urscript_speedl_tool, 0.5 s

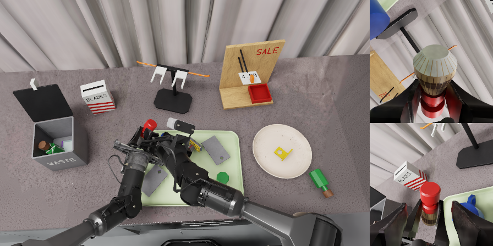R -92 654 302, -46 46 76, 76 64 7, 55. L -133 700 330, 15 8 99, -80 -57 17, 30. Camera 848, -2 89 46, 100 2 0

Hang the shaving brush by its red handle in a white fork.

speedl(in_tool([0.011, 0.000, 0.041, 0.02, 0.03, -0.01]), a=5) # right
rq_move(113) # right
speedl(in_tool([0.000, -0.001, 0.000, 0.00, 0.00, 0.00]), a=5) # left
rq_move(203) # left
